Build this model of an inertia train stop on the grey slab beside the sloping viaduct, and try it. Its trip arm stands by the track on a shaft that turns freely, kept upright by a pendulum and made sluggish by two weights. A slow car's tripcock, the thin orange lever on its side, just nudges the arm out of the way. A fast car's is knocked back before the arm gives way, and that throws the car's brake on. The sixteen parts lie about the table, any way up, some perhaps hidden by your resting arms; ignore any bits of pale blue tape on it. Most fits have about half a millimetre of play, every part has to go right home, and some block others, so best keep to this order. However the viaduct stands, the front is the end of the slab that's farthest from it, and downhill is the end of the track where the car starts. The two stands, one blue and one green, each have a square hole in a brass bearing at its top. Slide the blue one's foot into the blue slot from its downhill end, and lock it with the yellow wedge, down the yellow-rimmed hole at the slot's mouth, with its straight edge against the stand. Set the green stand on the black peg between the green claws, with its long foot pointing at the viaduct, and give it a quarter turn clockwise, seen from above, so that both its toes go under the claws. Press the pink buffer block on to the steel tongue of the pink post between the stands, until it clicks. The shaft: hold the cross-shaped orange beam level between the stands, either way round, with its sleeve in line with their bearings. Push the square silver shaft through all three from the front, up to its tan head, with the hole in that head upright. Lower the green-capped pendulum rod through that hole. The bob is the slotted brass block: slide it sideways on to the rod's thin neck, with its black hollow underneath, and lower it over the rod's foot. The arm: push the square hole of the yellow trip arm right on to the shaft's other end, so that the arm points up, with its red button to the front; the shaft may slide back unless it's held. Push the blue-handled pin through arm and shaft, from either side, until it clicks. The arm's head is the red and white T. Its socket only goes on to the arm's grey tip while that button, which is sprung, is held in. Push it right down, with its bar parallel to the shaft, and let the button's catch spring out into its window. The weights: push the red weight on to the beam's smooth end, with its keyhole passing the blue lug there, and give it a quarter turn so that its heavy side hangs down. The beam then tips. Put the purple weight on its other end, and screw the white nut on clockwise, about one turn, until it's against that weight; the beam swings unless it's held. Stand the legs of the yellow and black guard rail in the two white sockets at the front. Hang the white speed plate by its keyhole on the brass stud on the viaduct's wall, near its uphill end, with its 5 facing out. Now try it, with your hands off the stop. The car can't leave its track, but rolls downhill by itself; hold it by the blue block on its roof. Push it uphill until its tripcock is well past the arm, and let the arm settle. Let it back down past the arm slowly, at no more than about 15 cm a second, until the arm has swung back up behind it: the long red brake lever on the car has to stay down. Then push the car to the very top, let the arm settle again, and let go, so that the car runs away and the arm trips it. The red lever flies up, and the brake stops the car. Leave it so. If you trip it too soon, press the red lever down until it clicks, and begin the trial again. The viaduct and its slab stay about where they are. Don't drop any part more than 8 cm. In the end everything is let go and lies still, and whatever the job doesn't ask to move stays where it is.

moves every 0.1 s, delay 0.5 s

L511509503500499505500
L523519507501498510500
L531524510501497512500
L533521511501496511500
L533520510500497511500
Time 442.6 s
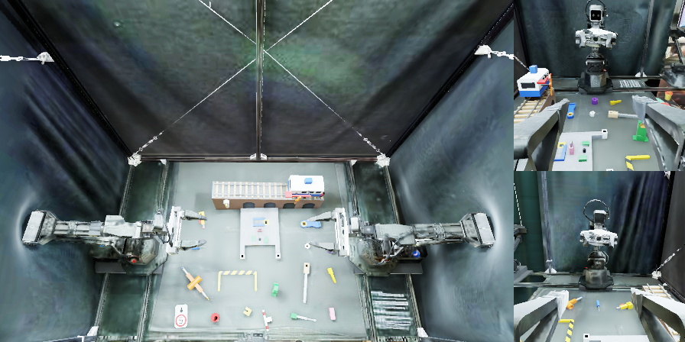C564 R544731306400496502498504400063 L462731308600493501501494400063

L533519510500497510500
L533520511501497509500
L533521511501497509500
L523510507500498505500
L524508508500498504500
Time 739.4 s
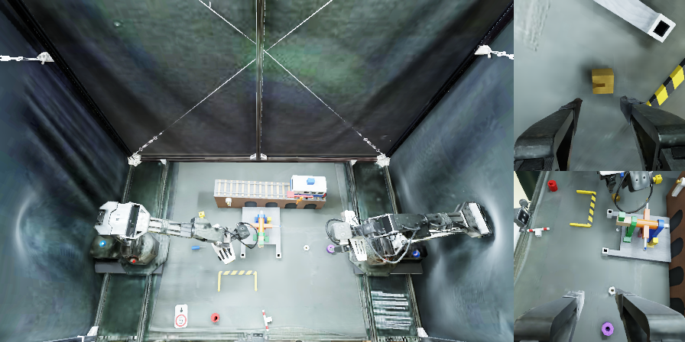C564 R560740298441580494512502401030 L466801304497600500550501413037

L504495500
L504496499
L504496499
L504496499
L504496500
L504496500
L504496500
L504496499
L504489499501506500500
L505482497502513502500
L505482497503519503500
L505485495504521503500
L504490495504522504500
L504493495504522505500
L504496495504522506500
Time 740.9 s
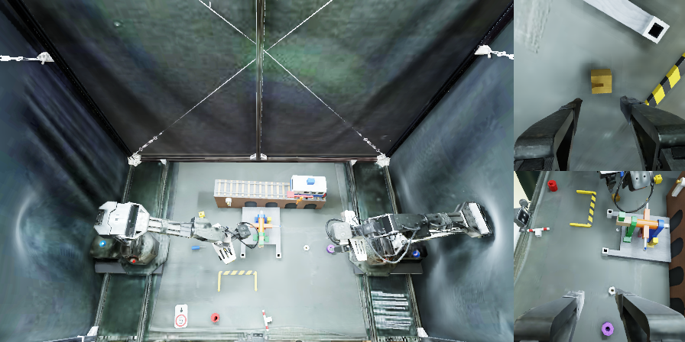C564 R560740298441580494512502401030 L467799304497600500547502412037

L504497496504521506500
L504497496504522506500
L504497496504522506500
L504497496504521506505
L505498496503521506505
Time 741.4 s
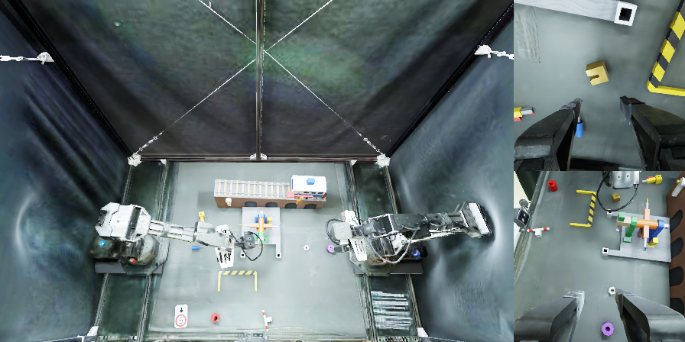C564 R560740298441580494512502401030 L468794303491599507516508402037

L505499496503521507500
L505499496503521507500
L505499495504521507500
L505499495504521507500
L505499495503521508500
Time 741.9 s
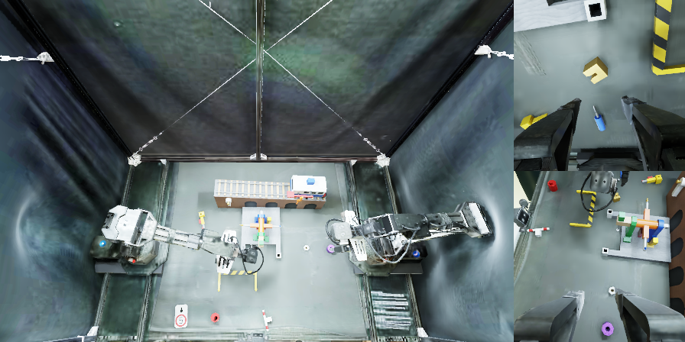C564 R560740298441580494512502401030 L468793301484597516482513402041

L506499496503521508500
L505501496503521508500
L506501495504521508500
L505502496504520508500
L505503496503520509500
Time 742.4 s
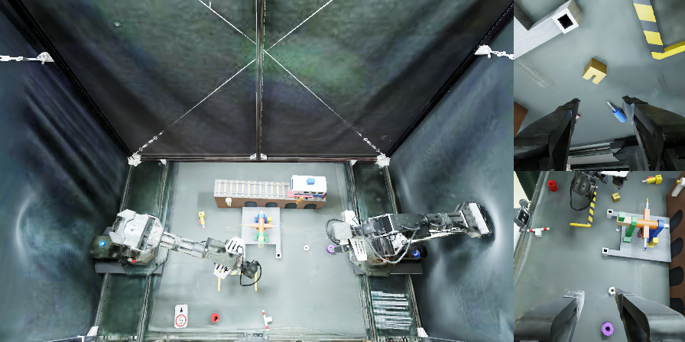C564 R560740298441580494512502401030 L470793300479594526450513414042

L504504498502516507500
L502505500502511505500
L502506500502509504500
L501507501502508504500
L501507500501508503500
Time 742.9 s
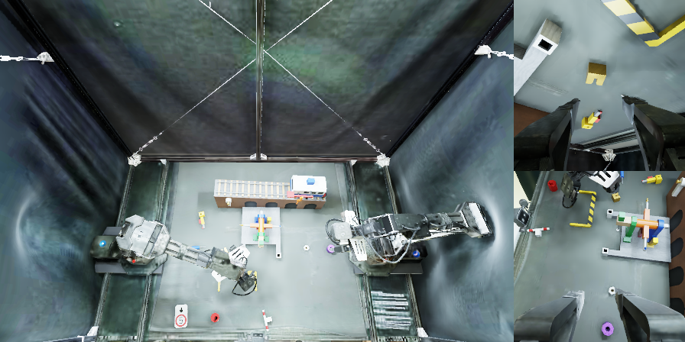C564 R560740298441580494512502401030 L471794299476590536427508433042

L501504500501506502500
L499503500501503501500
L498502500
hold
L498501499
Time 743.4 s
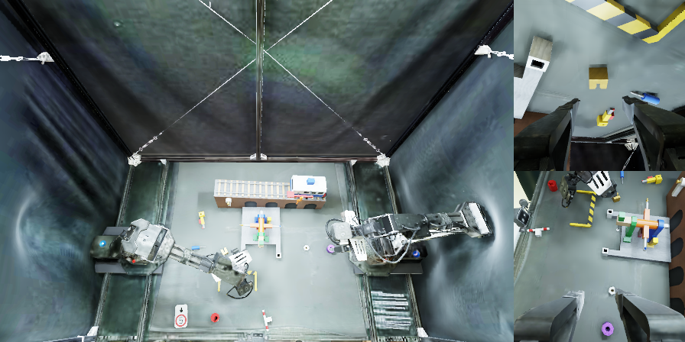C564 R560740298441580494512502401030 L471797299475587543415501448042

L498501499
L498501499
hold
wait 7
L497507504
L497513507
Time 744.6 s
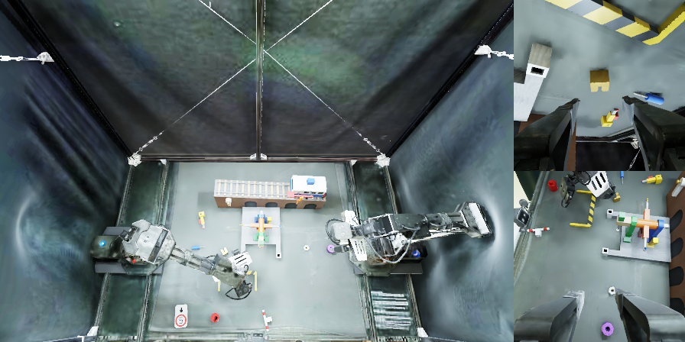C564 R560740298441580494512502401030 L471798299476586544413501451042

L496515509
L497514509
L497512509
L498510510
L498508509
L498507508
L498506507
L498507508
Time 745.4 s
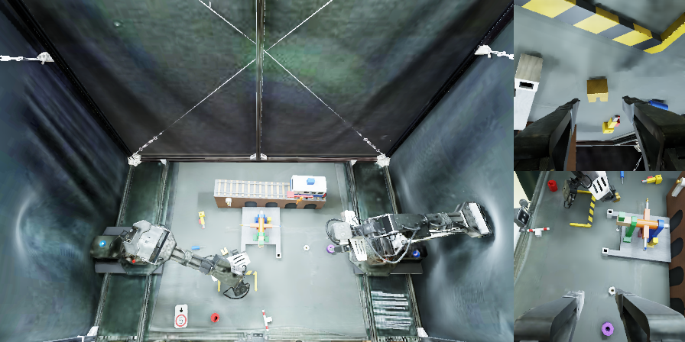C564 R560740298441580494512502401030 L470803300477586545412501453042

L498507508
L499505507
L499502505
L500501505
L500501505
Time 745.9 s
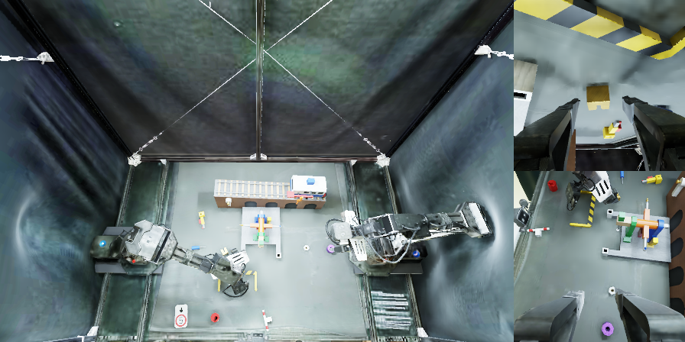C564 R560740298441580494512502401030 L469806302477586545412501453042

L500501505
L500501505
L500501505
L500501504
L499500503
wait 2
L500500501500500500469
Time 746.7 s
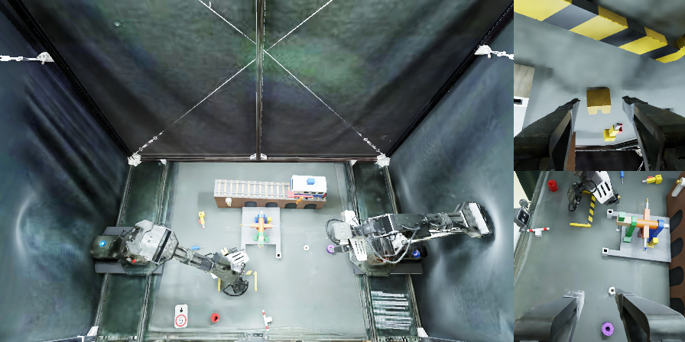C564 R560740298441580494512502401030 L469808303477586545412501453042

L500500500500500500469
L500500501500500500481
L500500500500500500488
L500500500500500500488
L500500500500500500488
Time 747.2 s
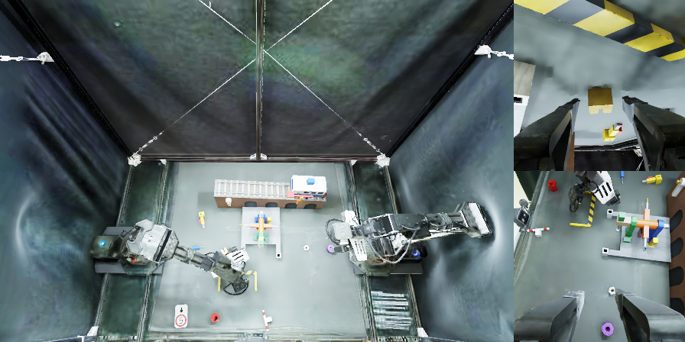C564 R560740298441580494512502401030 L468808303476586545412501452036

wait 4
L503488500500501501490
L505475499
L520472494499507500490
L535474489497511499490
L537480488498512498490
L539488486498513499490
L541492485498515500490
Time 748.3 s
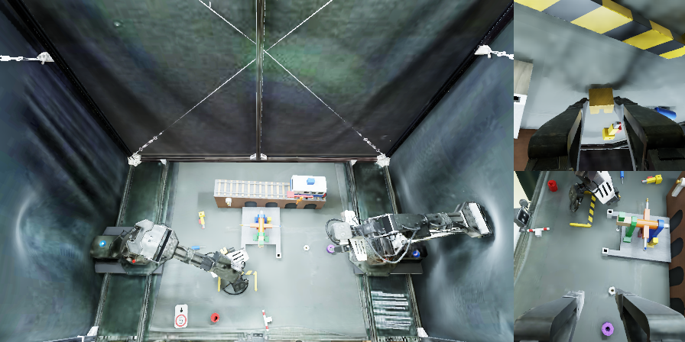C564 R560740298441580494512502401030 L468807304475586545412499452024

L539493485498515500490
L539496486499515500490
L538497487499515500490
L534497488499514500490
L524496490499510499490
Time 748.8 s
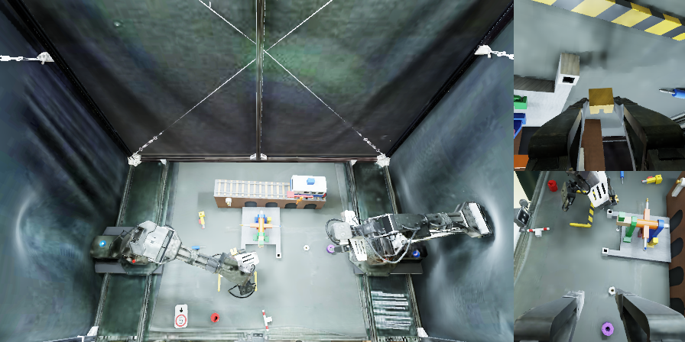C564 R560740298441580494512502401030 L481799301480587546406497466024

L520497494500508499490
L519496497500508499490
L519496499499507499490
L517496500499506498490
L515496501499505498490
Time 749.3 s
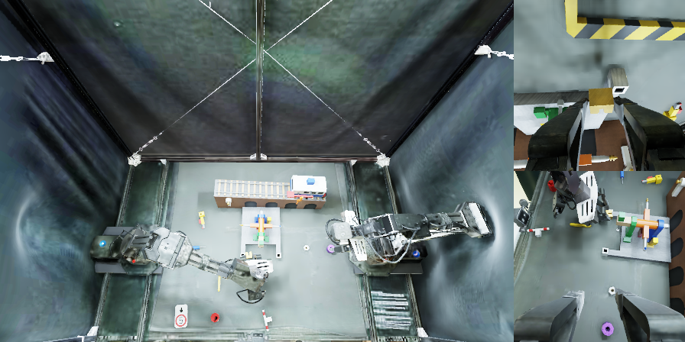C564 R560740298441580494512502401030 L495800298487587548401494485024

L514496502500504498490
L514495503500504499490
L514495503499504499490
L513494502499503498490
L509494502500502498490
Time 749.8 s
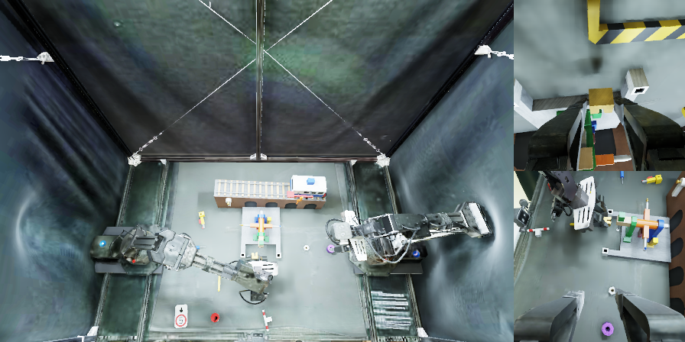C564 R560740298441580494512502401030 L500801298491587549400493495024

L508494500
L507493499
L506493498
L506493498
L506493498
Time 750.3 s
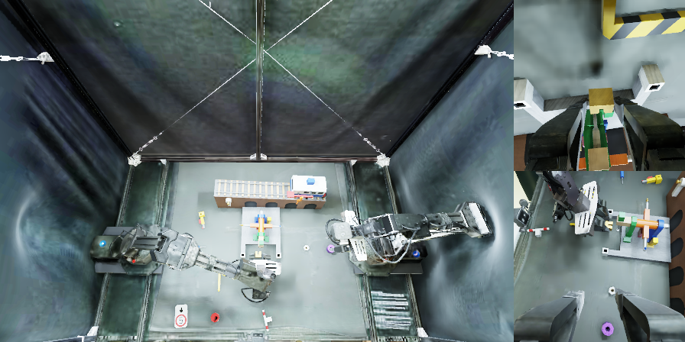C564 R560740298441580494512502401030 L503802300492587549400492499024

L506493498
L506493498
L505494498
L503495499
L501497499
L501497499
L501498499
L501498500
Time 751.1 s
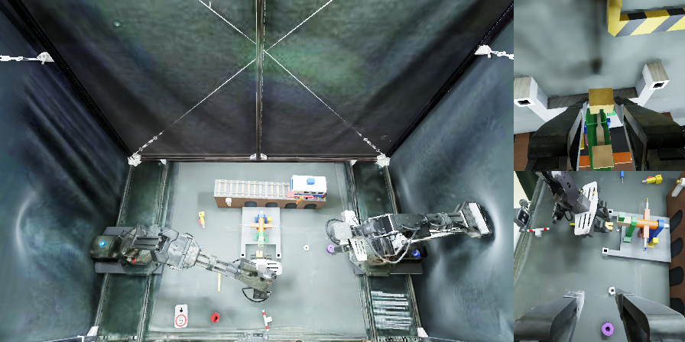C564 R560740298441580494512502401030 L505801300494587549400493500024

L501497499
L501497499
L501497499
L501497499
L501497499
L501497500
L501497502
L501497505
L501496507500500498490
L501495510
L499495510
L499493507
L498494505
L498494502
L498495502
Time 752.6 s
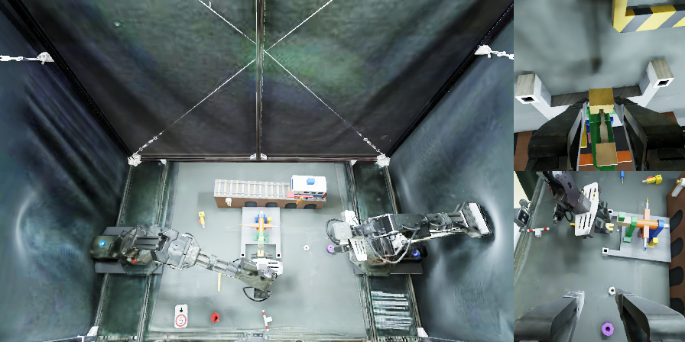C564 R560740298441580494512502401030 L506801300495587549400494501024

L498495502
L498495502
L499494502
L499494501
L498494502
L499494502
L499494501
L499494502
L499494501
L498494502
L498493503
L499493503
L498493503
L498494502
L498494502
L498494502
L498495502
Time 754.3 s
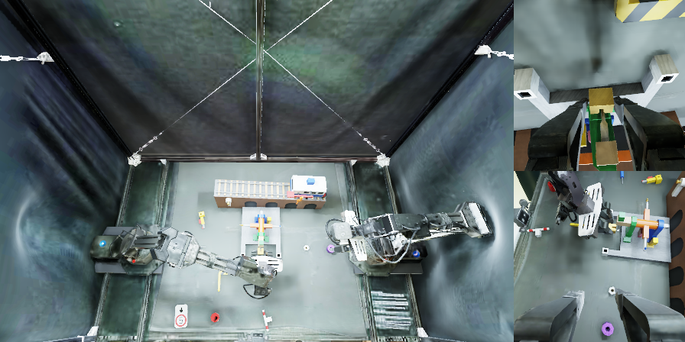C564 R560740298441580494512502401030 L506801302495587549400494500024

L499496502
L499497502
hold
hold
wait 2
L501502498
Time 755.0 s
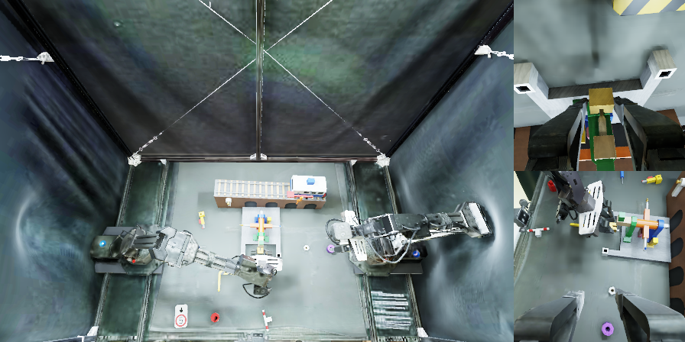C564 R560740298441580494512502401030 L505799303496587549400495500024

L500503499
L501503498
L500503499
L500502499
L500502499
L500503499
L500502499
L500502499
L500502499
L500502499
L500502499
L500502499
L500502499
L500502499
L500503500
L500503502
L500503503
L499503505
L499503504
L499502504
L499503503
L499502502
L499502502
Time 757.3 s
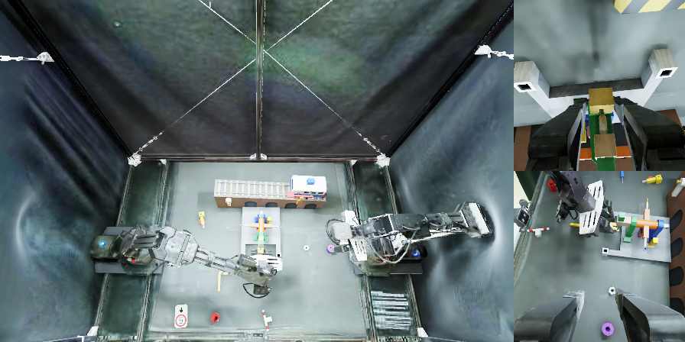C564 R560740298441580494512502401030 L506799303496587549400496501024

L499502502
L499502502
L499502502
L499502502
L499502502
L499502501
L499502500
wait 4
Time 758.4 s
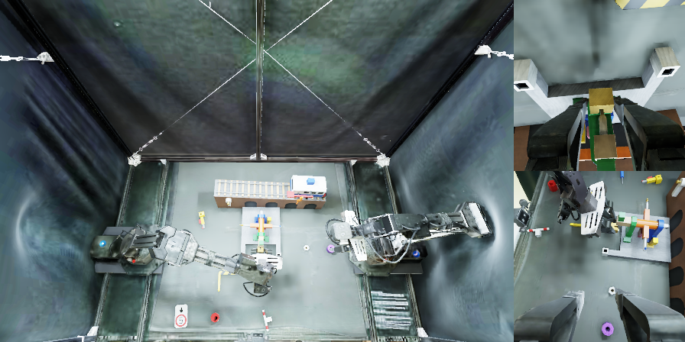C564 R560740298441580494512502401030 L505800304496587549400495500024

hold
L500500502502500500490
L500500505
L500500507503500500490
L500501509
L500501507
L500500505
L500500502
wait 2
L500503500
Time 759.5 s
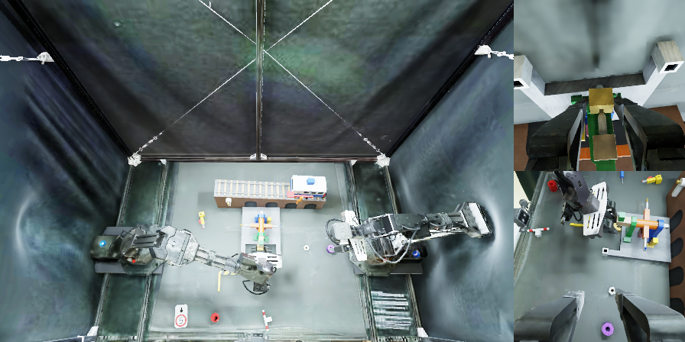C564 R560740298441580494512502401030 L505800306496585552400495501024

L499506500499500500490
L499507500498500500490
L500507500497499499490
L500505499
L500503499
hold
L499502499
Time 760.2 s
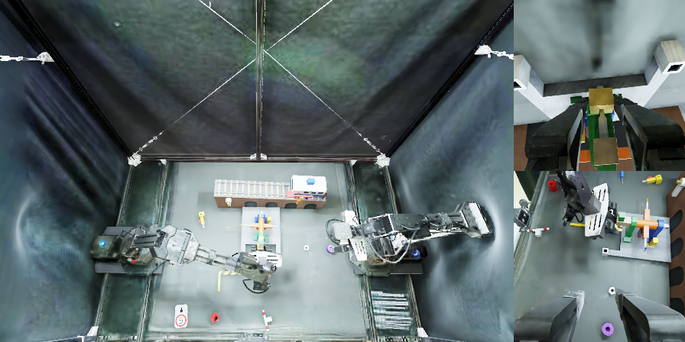C564 R560740298441580494512502401030 L505801307496586552400495501024

L499502499
L499502499
L499502499
L499502499
L499502499
L499502499
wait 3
L499501499499500500516
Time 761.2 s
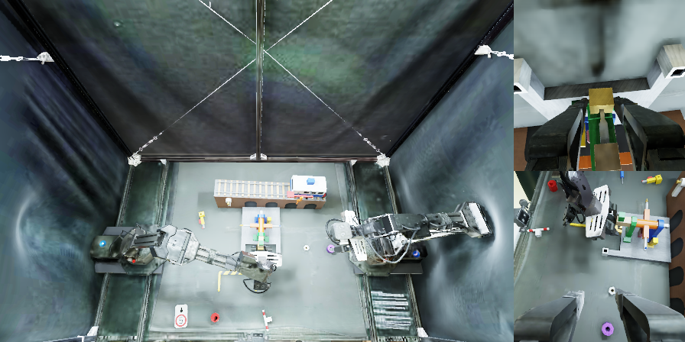C564 R560740298441580494512502401030 L506802307497586550400496501024

L499501499499500500516
L500500500500500500511
hold
hold
hold
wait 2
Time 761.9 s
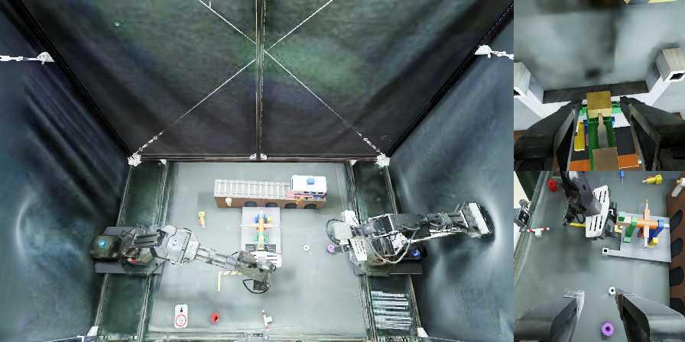C564 R560740298441580494512502401030 L505803307496587549400496500038

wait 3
L501488493
L502476486
L500463477
L498455471
L485447476500499498500
L471444485501497498500
L465457500501495497500
L462474510502495498500
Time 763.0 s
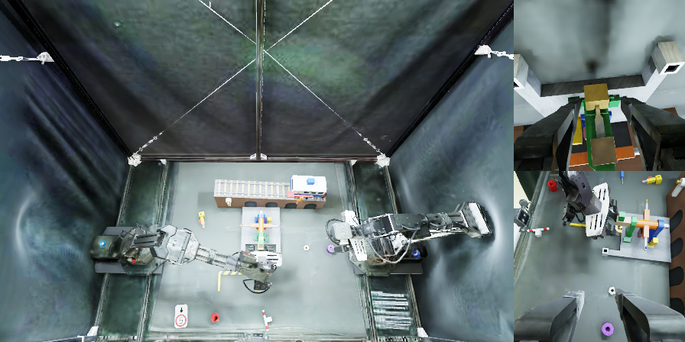C564 R560740298441580494512502401031 L505801307494586551400494498038

L462484515503495499500
L475490510502497499500
L476495513502497499500
L472499519503496498500
L468501525503495498500
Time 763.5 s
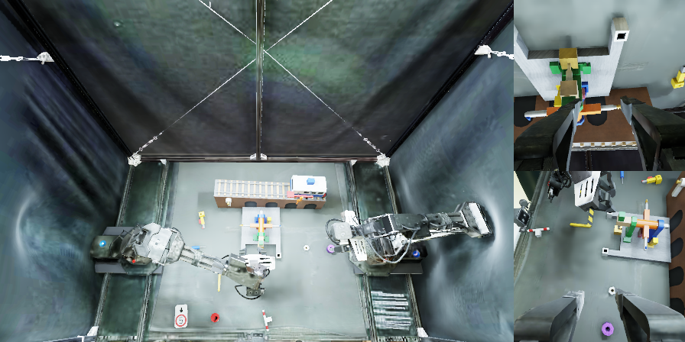C564 R560740298441580494512502401031 L495781302493585552400495493038

L477500519502497499500
L477504519502497499500
L473507520502497499500
L469509524503496499500
L477507518502497499505
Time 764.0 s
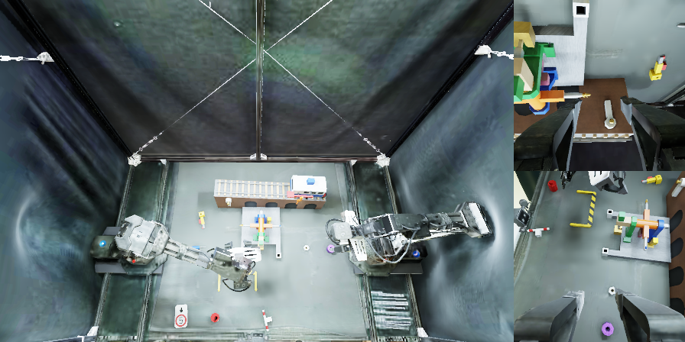C564 R560740298441580494512502401031 L484779308490583555401496487038

L477509517501497499505
L473512519501498500500
L468515523502497500500
L477511517502497500500
L477513516
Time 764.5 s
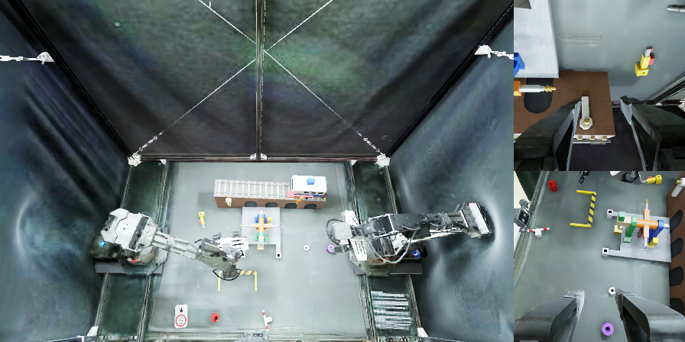C564 R560740298441580494512502401031 L471781318488581557402499481039

L473516518501499500500
L470518519501498500500
L477514515
L481514512
L483514510500499501500
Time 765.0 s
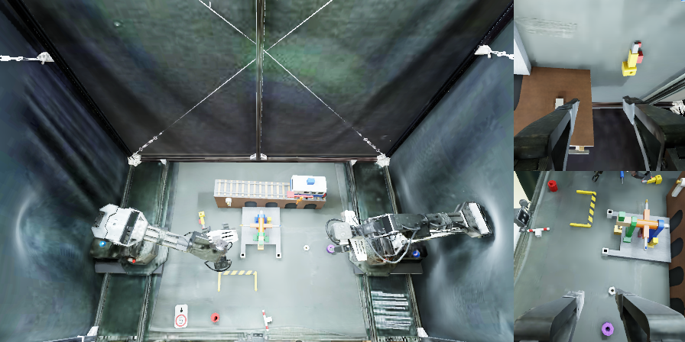C564 R560740298441580494512502401031 L461786326486580558403500477043

L483514510
L486512509
L488511507
L489509505
L490508504
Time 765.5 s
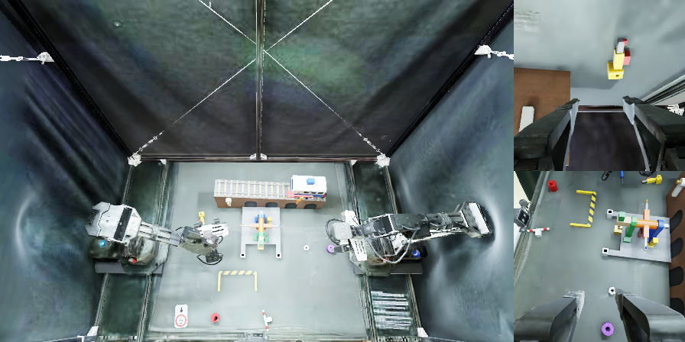C564 R560740298441580494512502401031 L451792332485580559403501475043

L491508504500499501500
L491508504
L491507505
L493506503
L494504502
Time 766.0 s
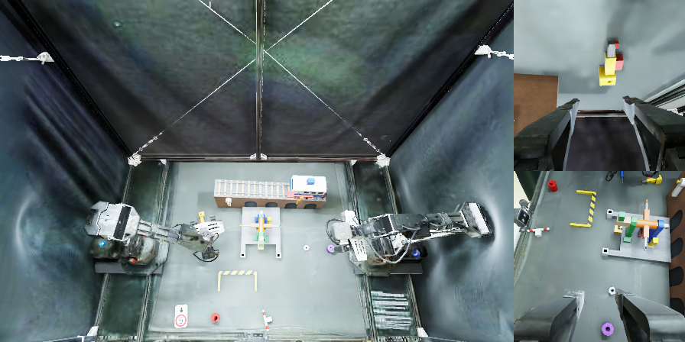C564 R560740298441580494512502401031 L447795335485580559403501474043

L495503500
L495503500
L496503500
L497503500
L497503500
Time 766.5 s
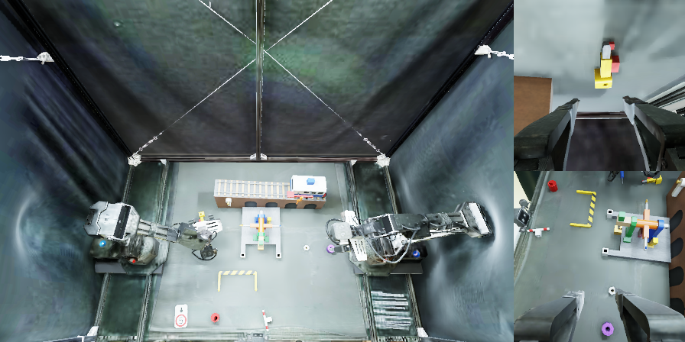C564 R560740298441580494512502401031 L445797337485580558404501474043

L496503500
L496503500
L496503500
L496503500
L496503500
L497502500
L497502500
L497502500
L496510506
L495515510
L494517511
L495515509
L495514507
L495513506
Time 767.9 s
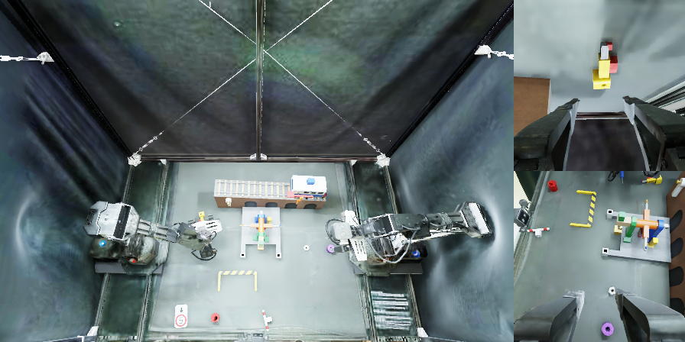C564 R560740298441580494512502401031 L444798337485580559404501474043

L495512506
L495509504
L495508504
L495509504
L495510504
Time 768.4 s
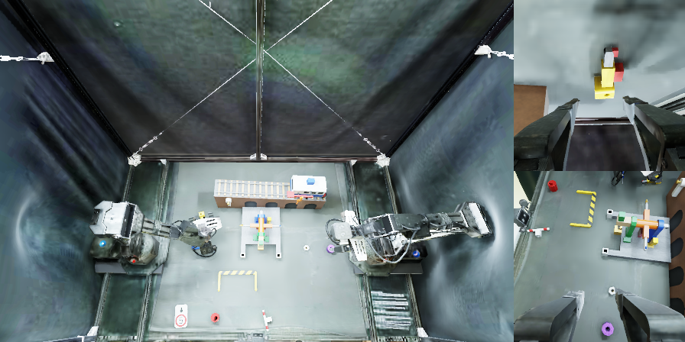C564 R560740298441580494512502401031 L443802341485580558404502474043

L495508503
L496506501
L495505500
L496504499
L495504499
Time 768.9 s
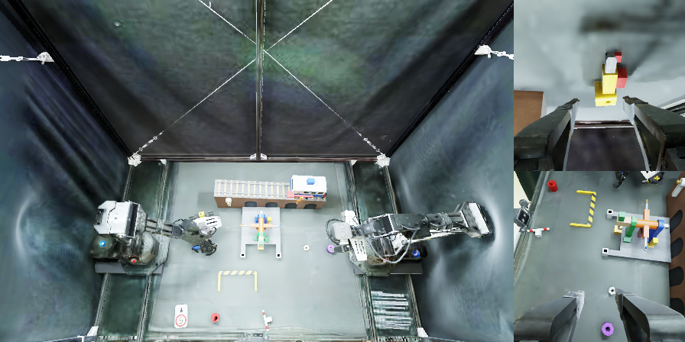C564 R560740298441580494512502401031 L443805343485580559404502474043

L495504499
L495504499
L496503499
L496503499
L497503499
L497503499
L497502499
L497502499
L497502500
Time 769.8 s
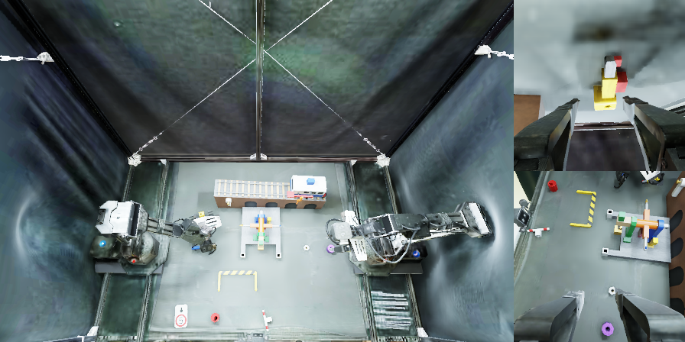C564 R560740298441580494512502401031 L443806344485580558404501474043

L497502499
L497502499
L497502499
L497502499
L497502499
L498502499
L499501500
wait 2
L500500500500500500466
L500500500500500500466
L500500500500500500480
L500500500500500500489
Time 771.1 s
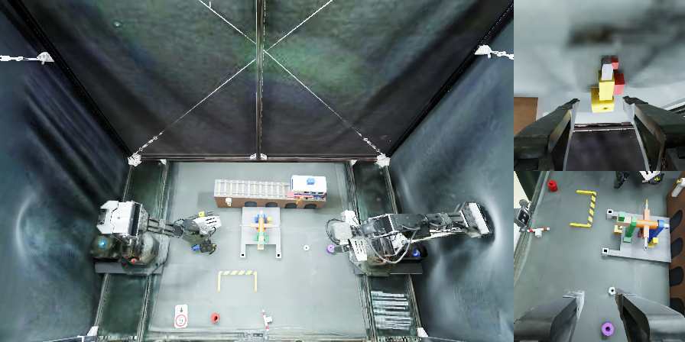C564 R560740298441580494512502401031 L442807344484580558404500473043

L500500500500500500489
L500500500500500500489
hold
hold
hold
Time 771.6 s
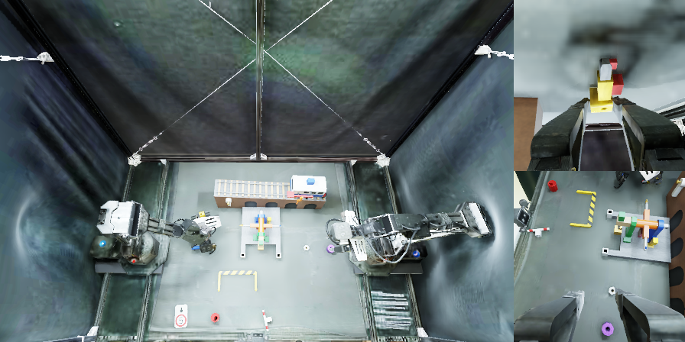C564 R560740298441580494512502401031 L442807344484580558404500473021

hold
L501487496499501502490
L501474492497502503490
L503473480491504505490
L506479470486506507490
L506486464483508508490
L505489463481508508490
L505491464480507507490
L505492465480507506490
L506493466480507505490
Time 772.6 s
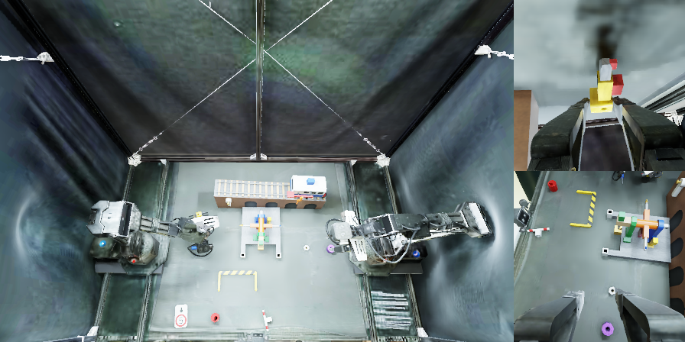C564 R560740298441580494512502401031 L440801340479582553403490476021

L505494467479507505490
L506494468479507505490
L505495469479506504490
L504496471478505504490
L505496472478505503490
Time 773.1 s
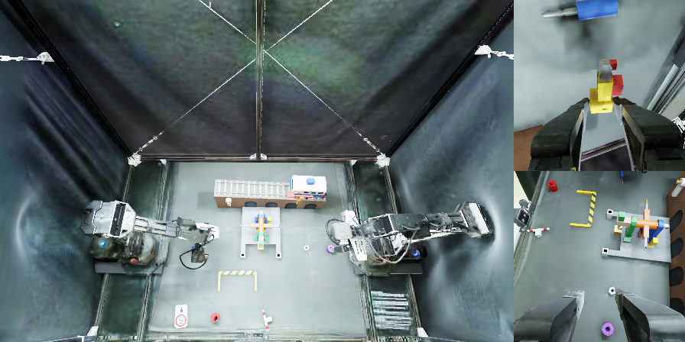C564 R560740298441580494512502401031 L439798325471591530404471493021

L505496472478505503490
L506496472478505502490
L505497473477504502490
L504498473477504502490
L505498474477503501490
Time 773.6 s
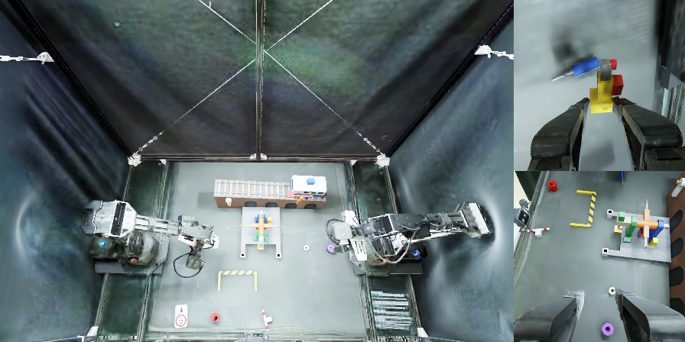C564 R560740298441580494512502401031 L439797311464593504408464515021

L506498474477503501490
L505499475477502501490
L505499475476502500490
L505500476476501500490
L505500476476500500490
